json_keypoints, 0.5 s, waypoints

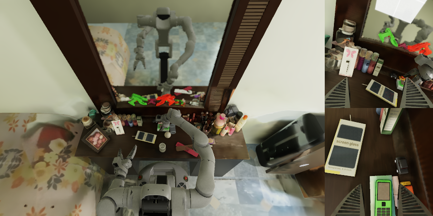R 644 11 71, 17 32 -93, 99 -9 14, 78. L 359 247 249, 94 -3 -34, 9 -94 33, 119. Camera -91 -46 1468, 56 3 -83, 2 -100 -2
{"right": {"points": [624.4, -26.7, 183.2, 595.9, 16.0, 64.1, 692.8, 6.8, 78.3]}, "left": {"points": [246.5, 250.2, 289.6, 365.5, 181.3, 271.9, 353.0, 311.9, 225.6]}}

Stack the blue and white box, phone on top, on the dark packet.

{"right": {"points": [627.9, -28.5, 139.9, 603.8, 8.2, 17.7, 700.9, -1.2, 36.1]}, "left": {"points": [246.5, 250.2, 289.6, 365.5, 181.6, 271.8, 353.1, 311.5, 225.7]}}
